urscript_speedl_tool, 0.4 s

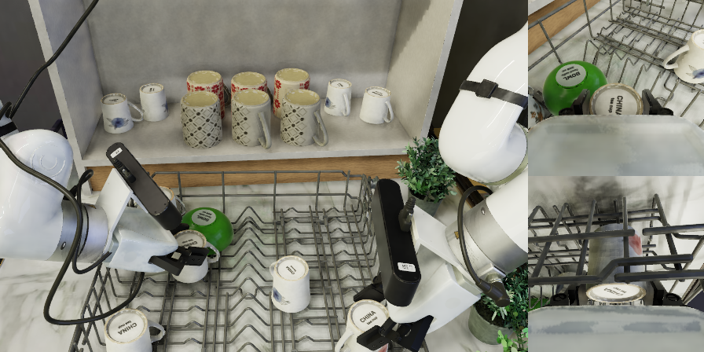R 147 525 381, -57 82 6, -9 1 -100, 58. L -112 528 526, 66 58 47, 57 1 -82, 58. Camera 601, 1 59 80, 100 -1 0

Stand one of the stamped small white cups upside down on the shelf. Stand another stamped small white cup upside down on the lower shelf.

speedl(in_tool([-0.113, 0.000, -0.159, -0.01, -0.01, 0.00]), a=5) # right
rq_move(140) # right
speedl(in_tool([0.152, -0.042, -0.090, -0.01, 0.01, -0.01]), a=5) # left
rq_move(139) # left
